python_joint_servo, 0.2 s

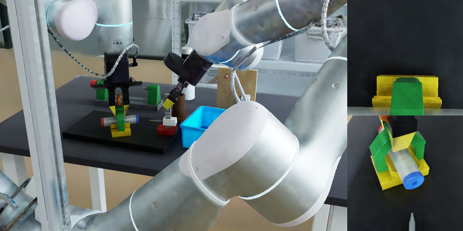R joints 11 -39 11 117 -28 55 -49, 537 -47 115, -6 57 -82, 99 11 0, 12. L joints -29 -44 20 102 36 35 -70, 501 96 88, 0 0 -100, 51 -86 0, 20. Camera -563 -394 560, 88 27 -39, 29 -96 -1
right.servo_j([0.191, -0.685, 0.191, 2.044, -0.482, 0.968, -0.864])
right.gripper.move(0.012)
left.servo_j([-0.500, -0.761, 0.348, 1.784, 0.634, 0.615, -1.225])
left.gripper.move(0.020)

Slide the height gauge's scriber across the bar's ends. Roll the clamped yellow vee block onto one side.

right.gripper.move(0.000)
left.servo_j([-0.503, -0.757, 0.347, 1.783, 0.633, 0.612, -1.224])
left.gripper.move(0.000)
